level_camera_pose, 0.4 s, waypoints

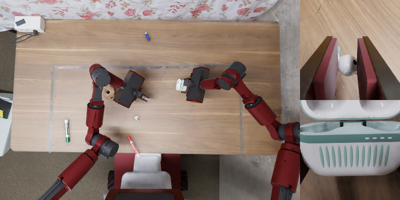R 183 987 124, -35 93 8, 23 0 97, 61. L -24 957 59, 67 66 -35, -48 2 -88, 13. Camera 1049, 0 100 5, 100 0 0
R546747281465593508523500597061 L494739265567566465452502412013

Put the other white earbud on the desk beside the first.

R564750295469595507524501597020 L489750249552575459437501422000
